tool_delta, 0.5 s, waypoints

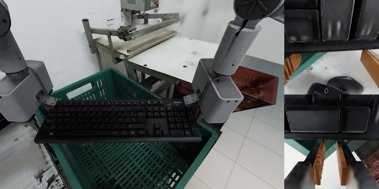R 167 314 261, 1 99 10, -1 -10 99, 12. L -299 317 258, -13 99 0, 2 0 -100, 64. Base. Camera 481, 0 66 75, 100 1 0

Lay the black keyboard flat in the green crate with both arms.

R500500500500500500499 L500500500500500500498 B501497471
